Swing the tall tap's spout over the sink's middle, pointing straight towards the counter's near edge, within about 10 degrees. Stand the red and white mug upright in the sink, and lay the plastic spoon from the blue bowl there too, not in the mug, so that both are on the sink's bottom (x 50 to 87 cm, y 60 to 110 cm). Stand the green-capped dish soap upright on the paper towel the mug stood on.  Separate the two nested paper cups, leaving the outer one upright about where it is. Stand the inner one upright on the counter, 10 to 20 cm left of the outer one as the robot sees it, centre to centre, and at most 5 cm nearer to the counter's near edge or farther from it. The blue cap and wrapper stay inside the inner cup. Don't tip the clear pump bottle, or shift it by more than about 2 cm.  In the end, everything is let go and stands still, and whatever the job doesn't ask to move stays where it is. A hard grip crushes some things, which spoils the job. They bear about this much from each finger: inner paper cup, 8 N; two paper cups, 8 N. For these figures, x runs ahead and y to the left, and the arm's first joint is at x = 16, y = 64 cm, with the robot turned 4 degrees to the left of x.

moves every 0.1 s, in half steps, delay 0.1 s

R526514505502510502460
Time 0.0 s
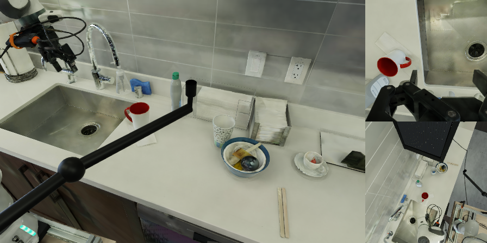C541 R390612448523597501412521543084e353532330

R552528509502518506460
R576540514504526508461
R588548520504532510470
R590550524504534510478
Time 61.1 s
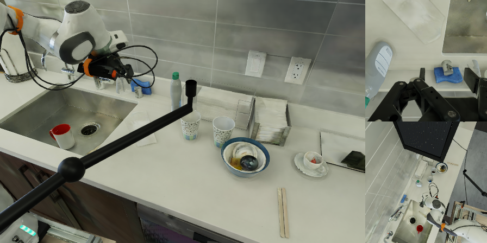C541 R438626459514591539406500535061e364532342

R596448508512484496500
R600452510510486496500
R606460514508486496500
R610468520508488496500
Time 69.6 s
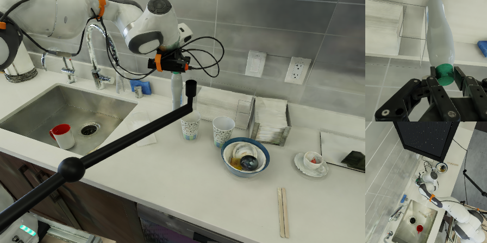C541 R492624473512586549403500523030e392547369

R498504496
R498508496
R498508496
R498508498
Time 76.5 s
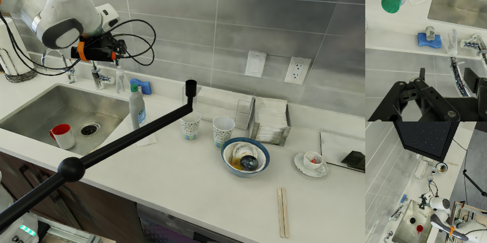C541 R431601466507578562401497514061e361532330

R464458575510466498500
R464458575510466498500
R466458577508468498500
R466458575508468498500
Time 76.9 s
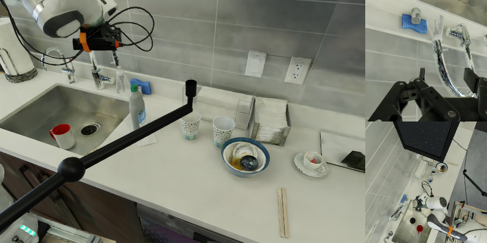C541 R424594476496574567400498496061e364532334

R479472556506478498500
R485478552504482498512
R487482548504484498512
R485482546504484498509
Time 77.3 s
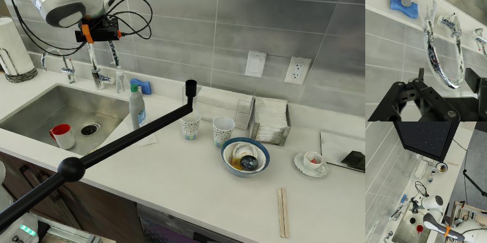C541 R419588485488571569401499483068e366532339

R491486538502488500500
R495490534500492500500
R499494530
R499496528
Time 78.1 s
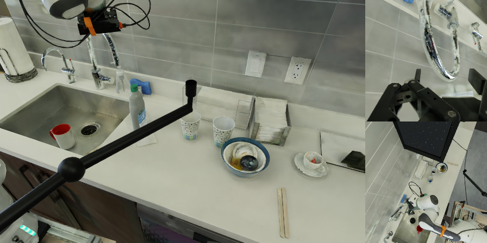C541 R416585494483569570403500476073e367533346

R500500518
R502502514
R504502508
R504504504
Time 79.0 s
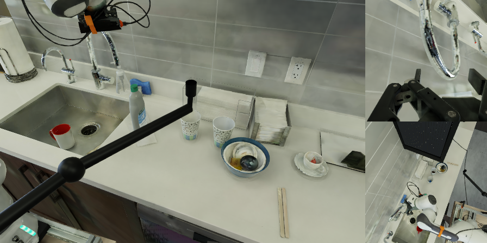C541 R415584496482570570403500475073e367533348

hold
R502500498
R502500496
hold
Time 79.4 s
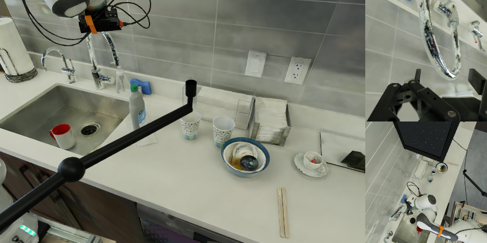C541 R415585496482570569403499476073e367533348

hold
hold
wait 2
R498516516498490498500
R495532532494482496500
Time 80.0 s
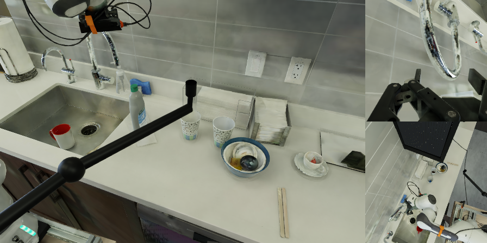C541 R415585496482570569403499476073e368533349

R499548550492474494500
R503560564490468492500
R503560568494474494500
R501556568498480496500
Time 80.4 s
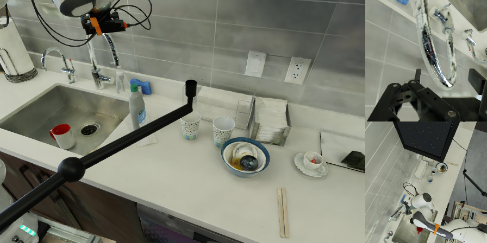C541 R414591500476574563406498465073e369535356

R495550562502488496500
R491542556504492498500
R493524540506494498500
R497508528506496496500
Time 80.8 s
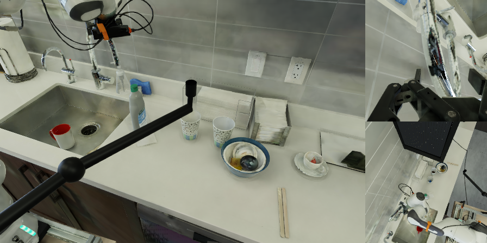C541 R412600508472576559408497461073e371538365

R504498518506496496468
R504492514508498496468
R504494512506498496472
R502496512506498496481
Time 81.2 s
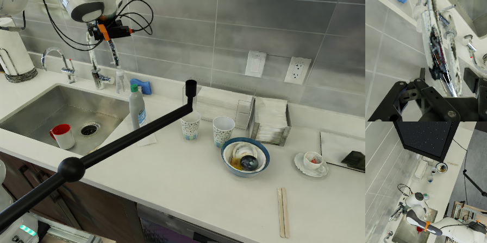C541 R412601509472576559408497460056e371539367

R502498510506498496489
R502500508
R500500506
R500502504
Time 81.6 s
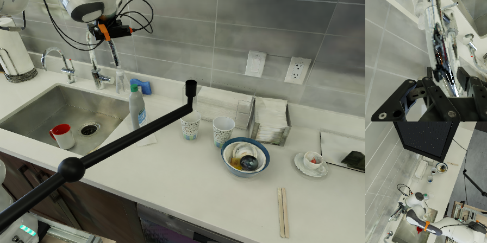C541 R412600510472575560409500459041e371539367

hold
hold
hold
hold
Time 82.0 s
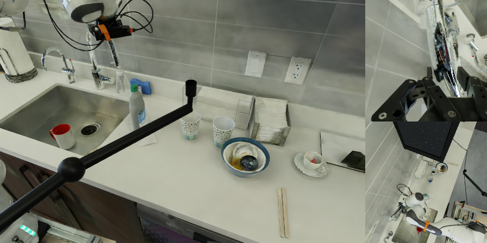C541 R412600511473574561409500459041e371539368

hold
R486500486500506500500
R473500471500510500500
R451500453498516502500
R431498437498522504500
R416496426496524504500
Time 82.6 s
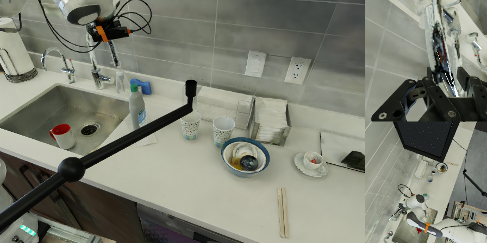C541 R411601510477574563407502464041e370538365

R400496422496524504500
R390498426496524504500
R390500428496526504500
R389502436494526502500
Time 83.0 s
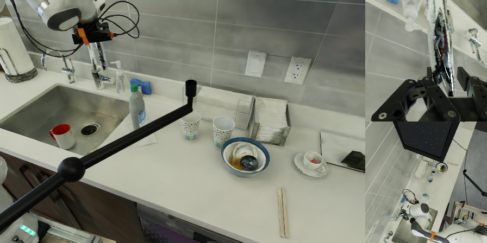C541 R400600504484573566403501476041e366534354

R391504444494526502500
R393504456496526502500
R397504464496526502500
R427506470498518502500
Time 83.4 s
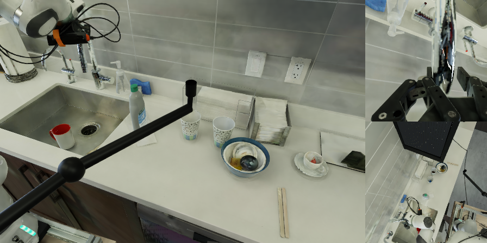C541 R386600500493574567401501488041e362532346

R444506477498516502500
R460506481496514502500
R464506483496516500500
R460506485496516500500
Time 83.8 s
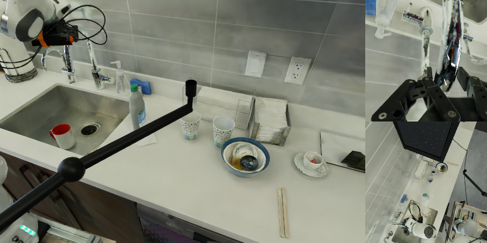C541 R376600499497573568400500495041e360532343

R468506485496512500500
R472506485496510500500
R478504488496510500500
R480504488498512500500
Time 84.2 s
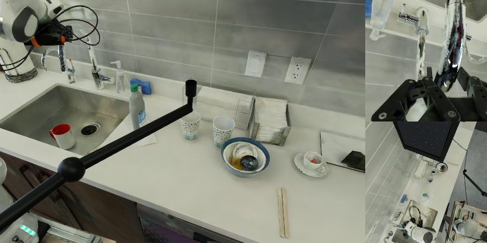C541 R371600500499574567400500499041e359532343

R484504488498510500500
R484504488498508500500
R484504490498508500500
R484504490498508498500
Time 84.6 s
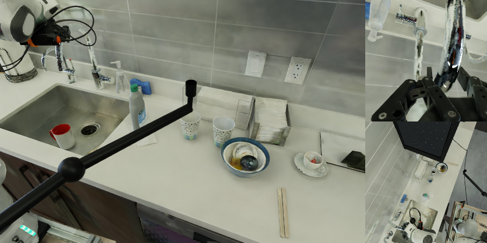C541 R368600500501574567400499502041e358532343

R482504492498510498500
R486504492498508498500
R492504492498506500500
R498504490
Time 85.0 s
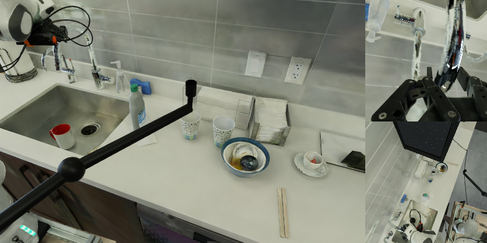C541 R366600500503574567400500504041e357532343

R500504490
R500504490
R500504490
R502504490
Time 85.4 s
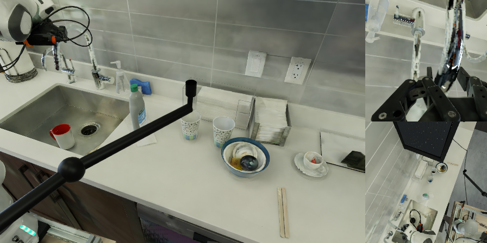C541 R366600500503574567400499505041e357532343

R502502490
R504500492
R504498494
R504496496
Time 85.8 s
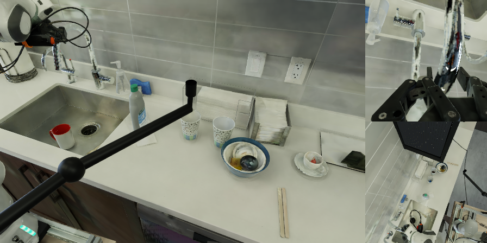C541 R365601500504574567400499506041e357532343

R504498496
hold
hold
hold
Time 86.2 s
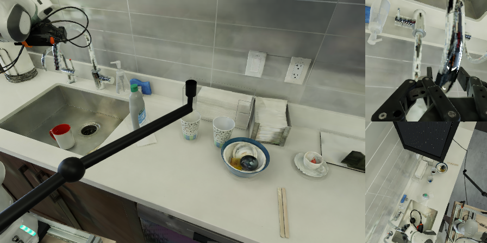C541 R366600499504574567400500506041e357532342

hold
hold
R498480482498500500540
R499458462498500500540
R495428436500500500539
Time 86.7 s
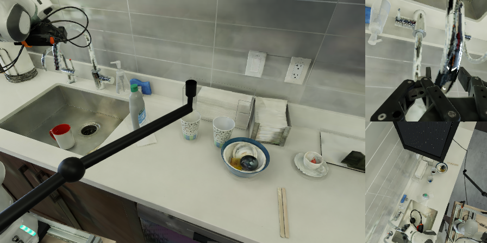C541 R366599498504574567400500506048e357532341

R496406416500500500531
R494406410500500502523
R492414412500500502515
R491446438500498504507
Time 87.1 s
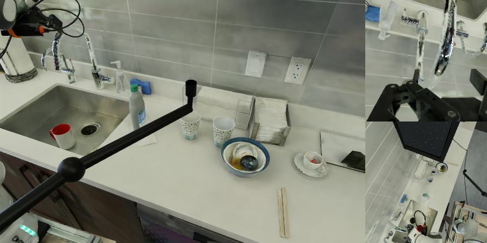C541 R366586489506575566400502507081e354532330

R491476464
R490498486500496506500
R490508498500496506500
R490508504500496506500
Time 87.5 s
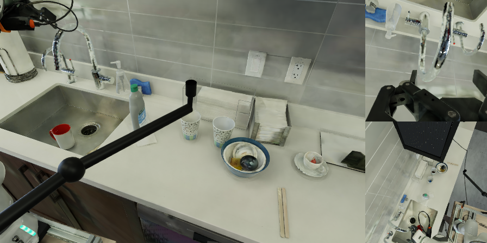C541 R366581482507574566400503508084e352533321

R492502506500496504500
R494498506
R496496506
R498498506
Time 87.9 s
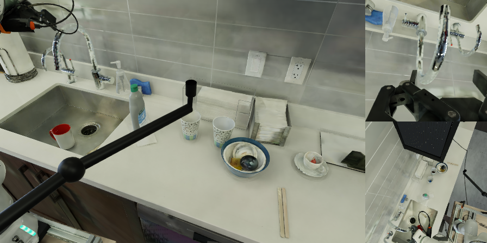C541 R365582482505575566400500507084e353533321

R500498506
R500496506
R500496506
R500496506
R500496504
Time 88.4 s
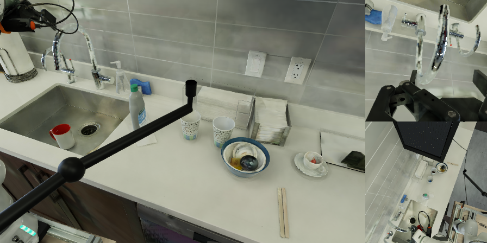C541 R365582482505575566400500507084e353533321

R500498504
hold
hold
hold
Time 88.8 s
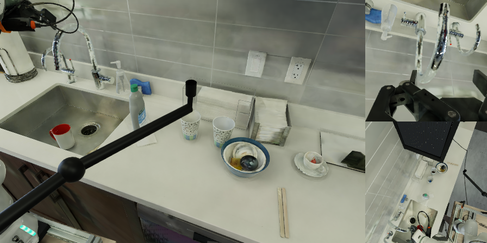C541 R365582482505575566400500507084e353533322

hold
hold
hold
hold
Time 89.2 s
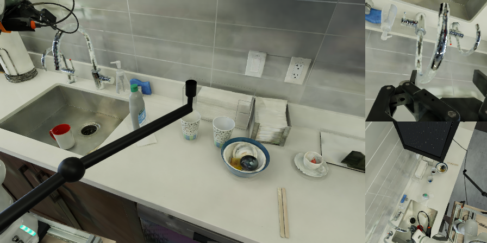C541 R365582483505575566400500507084e353533322

hold
hold
hold
hold
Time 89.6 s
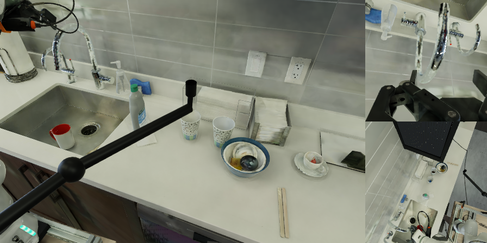C541 R365582483505575566400500507084e353533322

hold
hold
hold
hold
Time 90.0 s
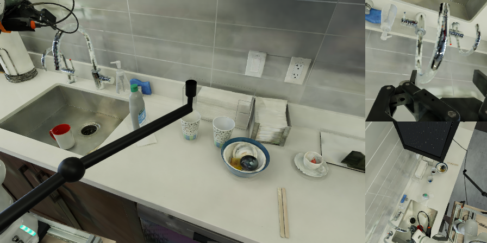C541 R365582483505575566400500507084e353533322

done
